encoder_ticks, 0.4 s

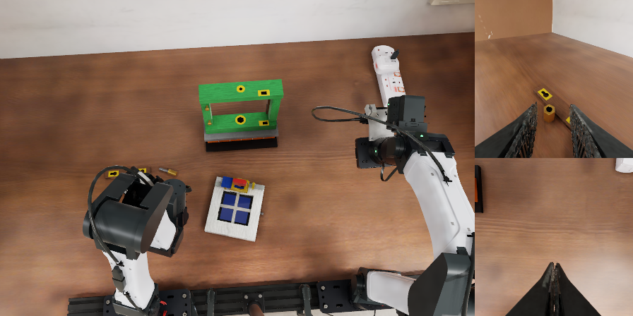R joints -9 82 59 -47 -3 -9, 316 -287 142, 35 1 -94, 2 -100 0, 0. L joints -20 117 15 72 -62 -29, 313 300 55, 66 71 -24, 74 -68 4, 36. Camera 27 34 909, 36 -2 -93, -6 -100 -1
1944,2980,2721,1511,2009,1948,0,1821,3382,2222,2865,1338,1723,36

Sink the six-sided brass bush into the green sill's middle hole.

1944,2980,2721,1511,2009,1948,0,1820,3403,2215,2865,1337,1721,34
